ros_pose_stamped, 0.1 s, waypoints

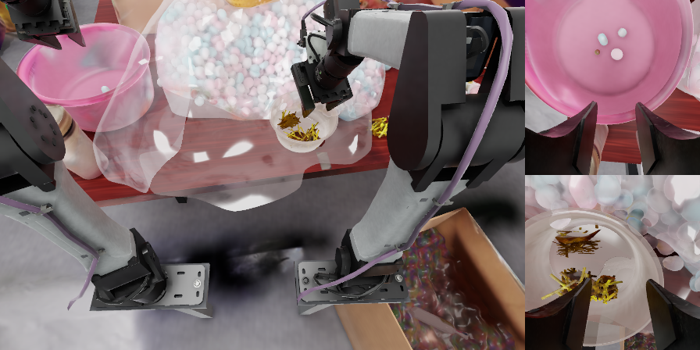R 375 -156 72, 40 15 -90, 32 -95 -1, 58. L 408 340 229, 63 13 -76, 19 -98 -2, 40. Camera -86 -12 564, 50 -2 -87, -3 -100 1
right_pose: {position: {x: 0.3748, y: -0.1558, z: 0.0721}, orientation: {x: -0.963, y: -0.158, z: -0.215, w: 0.042}}
right_gripper: {position: 0.0576}
left_pose: {position: {x: 0.4081, y: 0.3397, z: 0.2294}, orientation: {x: -0.935, y: -0.087, z: -0.341, w: 0.040}}
left_gripper: {position: 0.0402}

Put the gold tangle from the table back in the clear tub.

right_pose: {position: {x: 0.3691, y: -0.1635, z: 0.0721}, orientation: {x: -0.968, y: -0.150, z: -0.201, w: 0.033}}
right_gripper: {position: 0.0574}
left_pose: {position: {x: 0.4085, y: 0.3403, z: 0.2280}, orientation: {x: -0.937, y: -0.087, z: -0.335, w: 0.039}}
left_gripper: {position: 0.0411}
